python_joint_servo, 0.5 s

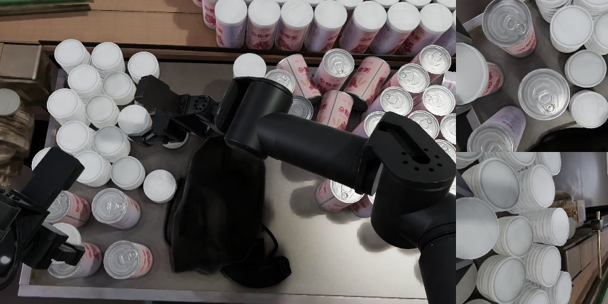R joints -62 -7 95 -64 -54 13 16, 457 202 35, 14 80 -58, 99 -17 0, 64. L joints -65 90 -79 -139 140 63 63, 196 285 140, 1 0 -100, -45 -89 0, 63. Camera 164 3 794, 29 1 -96, 4 -100 0
right.servo_j([-1.088, -0.125, 1.651, -1.116, -0.948, 0.222, 0.283])
right.gripper.move(0.064)
left.servo_j([-1.137, 1.574, -1.380, -2.435, 2.448, 1.108, 1.099])
left.gripper.move(0.063)

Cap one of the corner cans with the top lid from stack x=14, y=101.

right.servo_j([-1.084, -0.125, 1.643, -1.117, -0.937, 0.227, 0.286])
right.gripper.move(0.059)
left.servo_j([-1.123, 1.640, -1.394, -2.505, 2.398, 1.106, 1.056])
left.gripper.move(0.030)
